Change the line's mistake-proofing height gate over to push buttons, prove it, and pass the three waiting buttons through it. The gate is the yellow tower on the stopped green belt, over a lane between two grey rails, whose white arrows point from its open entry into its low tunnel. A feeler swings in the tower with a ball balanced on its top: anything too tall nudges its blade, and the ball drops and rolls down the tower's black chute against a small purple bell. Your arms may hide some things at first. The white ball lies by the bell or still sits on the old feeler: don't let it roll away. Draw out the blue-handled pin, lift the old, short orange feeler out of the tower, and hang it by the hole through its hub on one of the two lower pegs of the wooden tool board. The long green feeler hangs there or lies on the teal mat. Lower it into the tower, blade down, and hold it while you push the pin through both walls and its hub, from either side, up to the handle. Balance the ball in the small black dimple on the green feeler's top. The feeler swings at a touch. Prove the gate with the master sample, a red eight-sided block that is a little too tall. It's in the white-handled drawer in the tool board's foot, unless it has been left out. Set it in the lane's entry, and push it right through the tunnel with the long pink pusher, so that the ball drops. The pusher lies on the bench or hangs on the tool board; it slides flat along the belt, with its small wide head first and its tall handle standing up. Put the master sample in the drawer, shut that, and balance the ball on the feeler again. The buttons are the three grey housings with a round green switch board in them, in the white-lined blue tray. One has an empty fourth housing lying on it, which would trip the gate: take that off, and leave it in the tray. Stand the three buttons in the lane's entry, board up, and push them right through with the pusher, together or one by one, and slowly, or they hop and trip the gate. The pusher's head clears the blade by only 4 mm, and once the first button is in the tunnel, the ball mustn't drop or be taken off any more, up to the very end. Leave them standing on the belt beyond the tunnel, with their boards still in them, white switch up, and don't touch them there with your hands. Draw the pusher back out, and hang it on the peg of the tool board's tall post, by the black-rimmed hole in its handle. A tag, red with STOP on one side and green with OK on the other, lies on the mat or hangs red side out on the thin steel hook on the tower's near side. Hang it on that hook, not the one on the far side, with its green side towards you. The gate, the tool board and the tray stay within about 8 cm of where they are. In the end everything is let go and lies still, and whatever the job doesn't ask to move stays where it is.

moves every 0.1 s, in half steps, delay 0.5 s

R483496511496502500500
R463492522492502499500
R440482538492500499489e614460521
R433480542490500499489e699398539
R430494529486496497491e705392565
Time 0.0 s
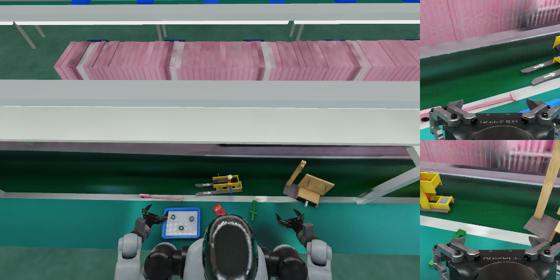C555 R598807342484560578598500520102e588762199 L425803350524559577595504468102e418754202

R426496527486496495489e677416605
R428492531486498497491
R426486535486496497494
R430482541488498497490e597486666
R432480540490498497492
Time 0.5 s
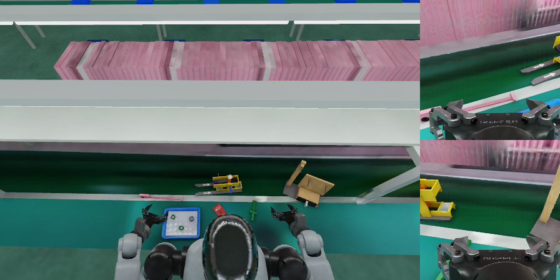C555 R588804351488566574599502515092e610754209 L425803350524559577595504468102e418754202

R433480542490498497494
R435478544492500497490e508550658
R433478548492502497491e490556663
R429478549490500499493e470560664
R427478551490500499490
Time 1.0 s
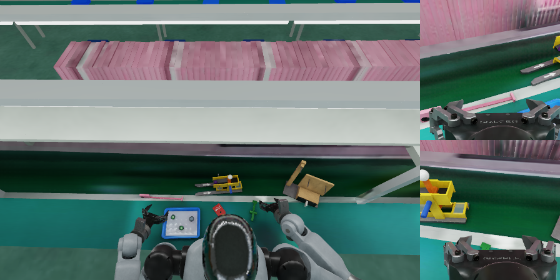C555 R572802359490576564599502513078e638748243 L425803350524559577595504468102e418754202

R431478553490502499492
R431482547490502499494e489432667
R443480548490502497490e496382663
R447482547490502495491
R445482550490502495494
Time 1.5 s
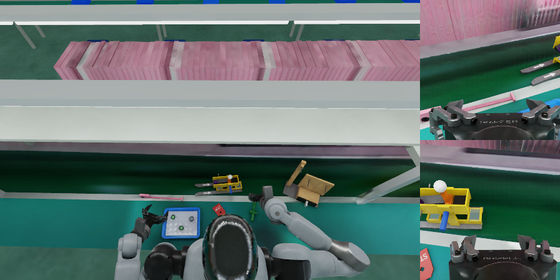C555 R557798368494583556599501510067e638755280 L425803350524559577595504468102e418754202

R447484544490502495491e455418605
R457486541494502496492
R464488534494502496494
R469494522494502498500e469454546
R479492521496502498500
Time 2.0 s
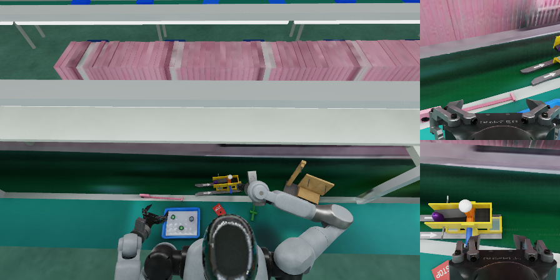C555 R539795379495589545600502507053e629742316 L425803350524559577595504468102e418754202

R485496515
R485498513496502498500e483460523
R487500509e487448521
R493496512
R492498507
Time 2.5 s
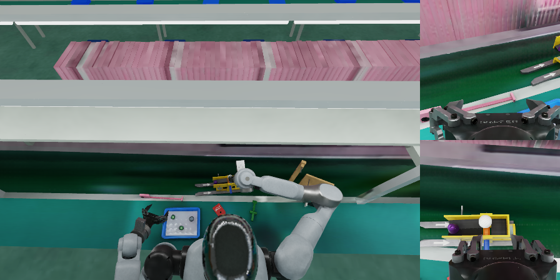C555 R530792385497591540600500506047e621729331 L425803350524559577595504468102e418754202

R490498505496500500500e489458513
R490498507e487446515
R497496512
R498500504
Re496488504
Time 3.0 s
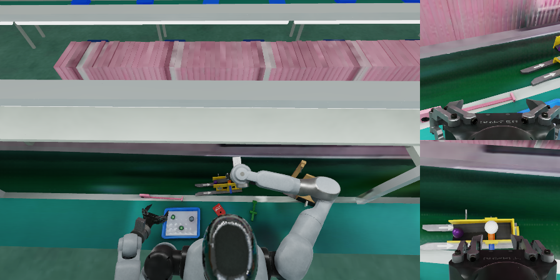C555 R527792387497592538600501505047e618722336 L425803350524559577595504468102e418754202

Re496488502
hold
hold
hold
hold
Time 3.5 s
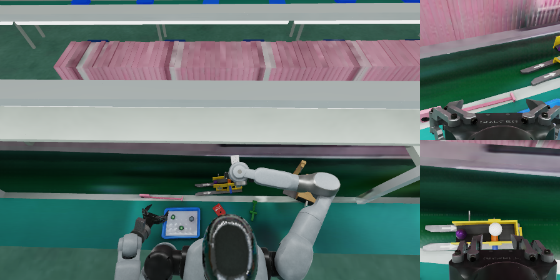C555 R526791388498593538600500505047e616717337 L425803350524559577595504468102e418754202

hold
R499520508
R497538516
R501534510
R502528506e490486507
R499526510e491482509
R505526512
R503520510
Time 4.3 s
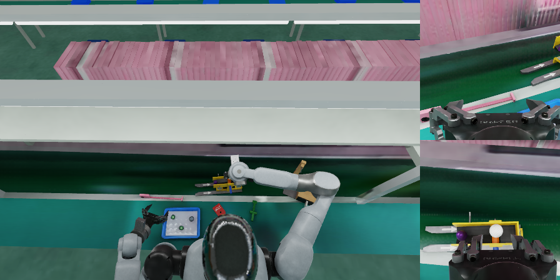C555 R526795390498593538600500505047e615716338 L425803350524559577595504468102e418754202

R500514504
R500512500
R500512500e494490504
R502516500e492488505
R502512502
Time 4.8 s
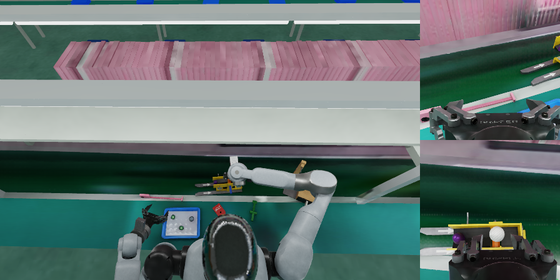C555 R526800392498593538600500505047e614715339 L425803350524559577595504468102e418754202

R502512502
R500510502
R502508500500502498495
R500504500500502498495
R500502498500500500490
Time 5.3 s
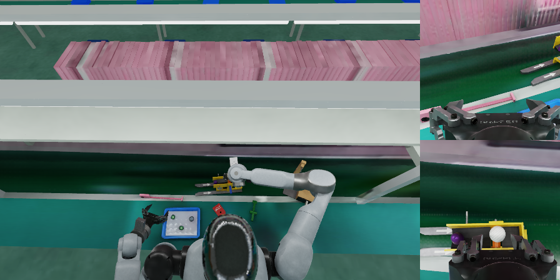C555 R526804392498593537600500505047e613715339 L425803350524559577595504468102e418754202

R502502498500500500490
R502502498500500500490
R502500500500500500490
R502500498500500500490
R502502498500500500490
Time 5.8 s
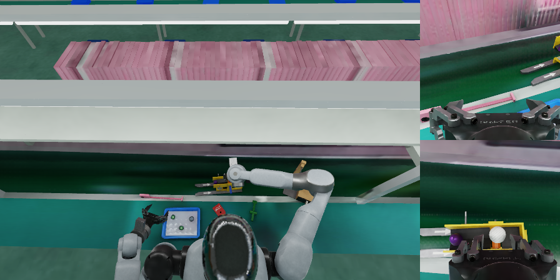C555 R525805392498593538600500504039e613715340 L425803350524559577595504468102e418754202

R500502498500498500490
R500500500500500500490
R502500500500500500495
R502502500500500500495
R502502500500500500495
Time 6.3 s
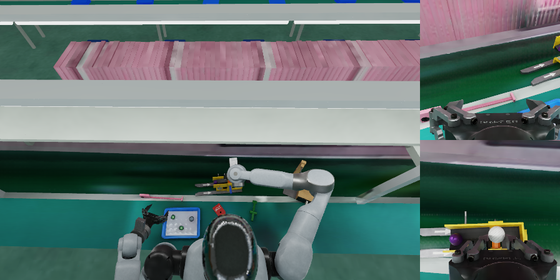C555 R525805392498593538600500504027e613715340 L425803350524559577595504468102e418754202

R502500500500500500505
hold
hold
R496490498
R490478499
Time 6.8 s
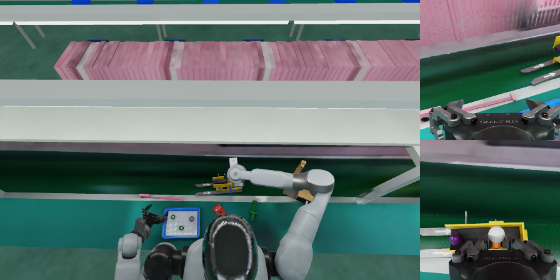C555 R525805392498593538600500504027e612715340 L425803350524559577595504468102e418754202

R470480500
R454488499
R448502497
R446508497
R460528497
R476544498
R494534498
R498532496
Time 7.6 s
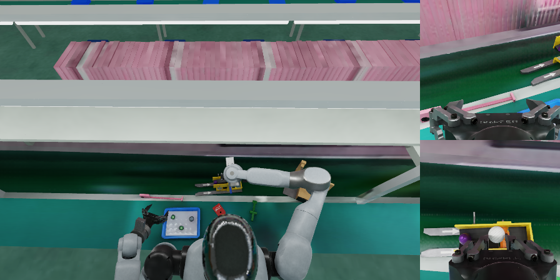C555 R518802392498593538600500504027e608715343 L425803350524559577595504468102e418754202

R496530500
R500538496
R500526500
R500520500e492500505
R498518500e490496505
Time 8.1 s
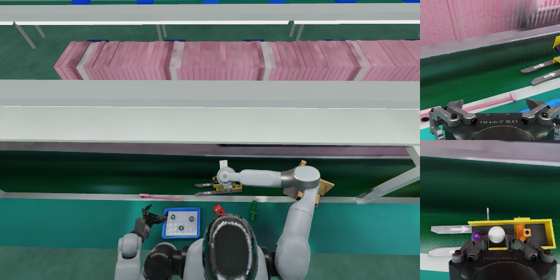C555 R513810391498592538600500504027e602719346 L425803350524559577595504468102e418754202

R500516500
R500514500
R500512500
R500514500
R498514500
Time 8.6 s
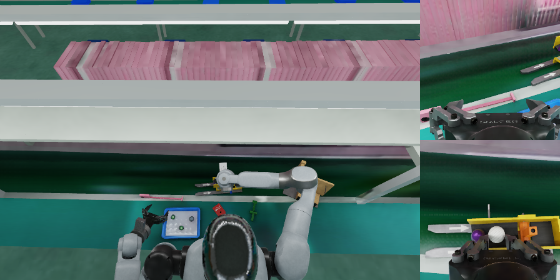C555 R512816391498593538600500504027e600721347 L425803350524559577595504468102e418754202

R498510500500500498514
R500504498500500498507
hold
hold
hold
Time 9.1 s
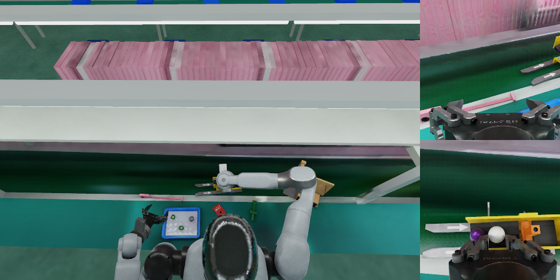C555 R512819391498593538600500504027e600721347 L425803350524559577595504468102e418754202

hold
hold
hold
hold
hold
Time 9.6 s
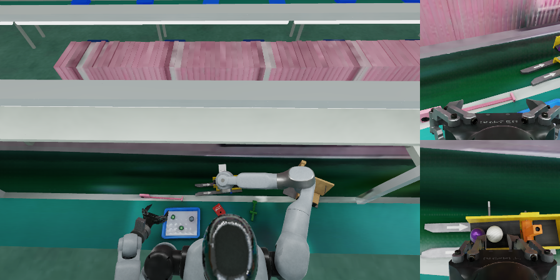C555 R512819391499593538600499504034e599721347 L426803351524559577595503468102e417755203

R498492500 L520502505498498494500
R496482500 L543504507495496488500
R494472500 L567504512495496484490e483508513
R492466501 L573504515493496482490e475508518
R494468500 L571506509493498484492
R498462498 L569504514495496484490
R502456496 L573506513493496480492e486522525
R502450496504498504500 L577502515495496480494e460508531
R512460493510498503500 L575508511493496484491
R523468490516500503500 L579506511493496482493
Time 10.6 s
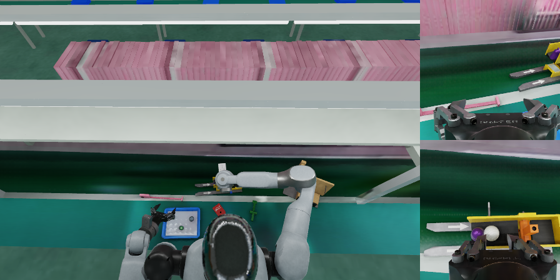C555 R512814390500593537600499504034e600719347 L440805353528560575596489473091e414758207

R527474486518498501500 L577504513493498480495e472524540
R533482482520498501500 L575506513493496480491e477528542
R535486484522498501500e533474478 L573508513493496482492
R539492481520498501500e533472478 L575508511493496482494
R529492486516496501500 L573508513493494482491e511542539
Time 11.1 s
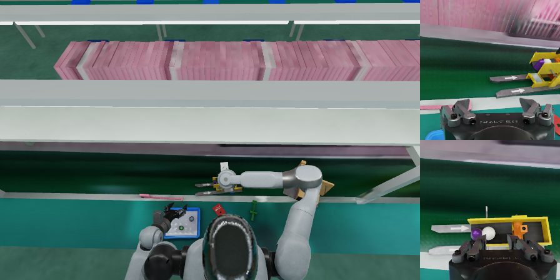C555 R516805388498589545600500505034e605714344 L458807357534560573594472480079e411765214

R523494486512498501500 L575510513493496480492e507538542
R517494491512500501500 L573510511493496482495
R512496495506500500500e504480496 L571510513491494483491
R504500496e496474502 L577508513491496481492e517538541
R498496504 L573508513493496480494e499528546
